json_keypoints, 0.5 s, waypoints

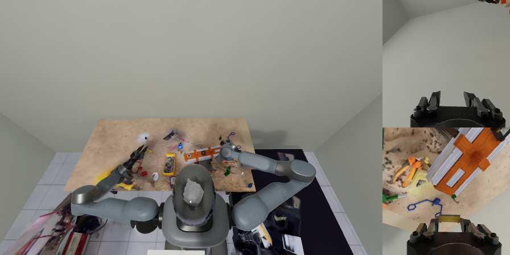R 522 -232 237, 67 -14 -73, 55 75 36, 39. L 469 361 291, 60 -66 44, 35 -28 -90, 45. Camera -122 -9 1254, 62 3 -78, 1 -100 -3
{"right": {"points": [441.7, -214.9, 324.5, 505.5, -253.8, 226.0, 538.3, -209.4, 247.5]}, "left": {"points": [396.0, 441.0, 238.6, 479.8, 352.1, 262.3, 457.2, 370.4, 320.7]}}

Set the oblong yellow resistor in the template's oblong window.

{"right": {"points": [399.4, -199.6, 291.1, 501.0, -211.9, 227.7, 504.6, -192.9, 232.8]}, "left": {"points": [396.1, 441.1, 238.6, 479.9, 352.1, 261.9, 457.0, 370.6, 321.0]}}
